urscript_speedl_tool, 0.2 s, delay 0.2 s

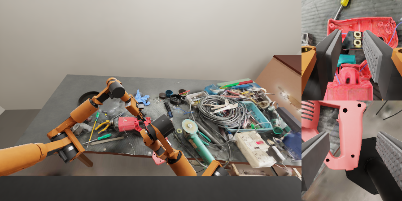R 73 666 243, 27 95 18, 56 0 -83, 54. L -46 648 463, 39 92 8, 11 4 -99, 25. Base. Camera 751, 0 73 69, 100 0 0

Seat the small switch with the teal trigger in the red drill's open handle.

speedl(in_tool([0.000, 0.000, 0.000, 0.00, 0.00, 0.00]), a=5) # right
rq_move(63) # right
speedl(in_tool([0.007, 0.001, 0.018, 0.00, 0.00, 0.00]), a=5) # left
rq_move(190) # left
set_base([0.000, 0.000, 0.00])
